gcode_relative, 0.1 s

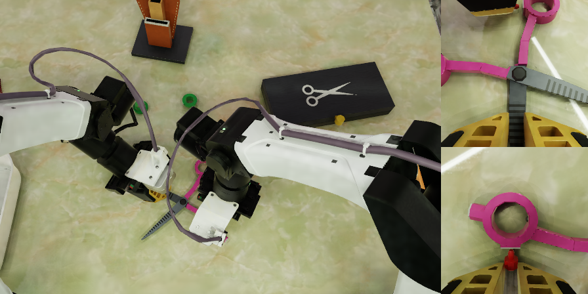R 199 -33 16, -13 6 -99, 44 90 0, 9. L 235 81 15, -31 -63 -71, -90 44 0, 12. Camera 2 3 707, 42 -4 -91, -2 -100 4

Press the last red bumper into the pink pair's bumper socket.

T1 G91 G1 X-1.7 Y0.0 Z-0.1 A-0.2 B0.1 C-0.2 S0.0
T2 G91 G1 X0.0 Y0.0 Z0.0 A0.0 B0.0 C0.0 S0.0
